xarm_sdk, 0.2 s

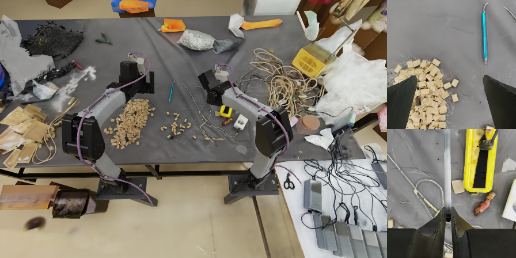R 387 -147 149, 64 -19 -75, -27 -96 1, 6. L 465 212 179, 79 -11 -60, -13 -99 0, 86. Camera -157 -26 897, 46 -1 -89, -3 -100 -1
right.set_servo_cartesian([387.0, -146.5, 149.2, 179.2, -41.8, -15.3])
right.set_gripper_position(61)
left.set_servo_cartesian([465.3, 211.7, 178.6, 179.6, -53.2, -7.3])
left.set_gripper_position(844)

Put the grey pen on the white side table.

right.set_servo_cartesian([383.6, -147.3, 153.4, 179.1, -42.1, -15.2])
right.set_gripper_position(0)
left.set_servo_cartesian([465.3, 211.7, 178.4, 179.6, -53.1, -7.3])
left.set_gripper_position(848)
